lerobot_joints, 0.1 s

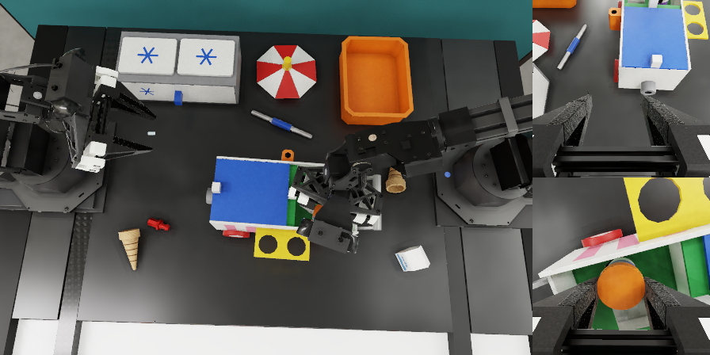R joints 9 5 20 16 61 -71, -103 -101 108, -26 7 -96, 30 95 -1, 42. L joints 0 -54 56 0 34 0, -1 206 232, -1 -82 -58, -100 1 0, 49. Camera -219 13 791, 26 0 -97, 3 -100 1
{"right_j1.pos": 8.6, "right_j2.pos": 4.8, "right_j3.pos": 20.1, "right_j4.pos": 15.7, "right_j5.pos": 60.7, "right_j6.pos": -70.8, "right_grip.pos": 71, "left_j1.pos": 0.2, "left_j2.pos": -54.0, "left_j3.pos": 56.3, "left_j4.pos": -0.4, "left_j5.pos": 33.5, "left_j6.pos": 0.4, "left_grip.pos": 83}

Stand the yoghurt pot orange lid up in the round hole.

{"right_j1.pos": 8.6, "right_j2.pos": 5.1, "right_j3.pos": 20.5, "right_j4.pos": 15.7, "right_j5.pos": 60.5, "right_j6.pos": -70.7, "right_grip.pos": 0, "left_j1.pos": 0.2, "left_j2.pos": -54.0, "left_j3.pos": 56.3, "left_j4.pos": -0.4, "left_j5.pos": 33.5, "left_j6.pos": 0.4, "left_grip.pos": 84}
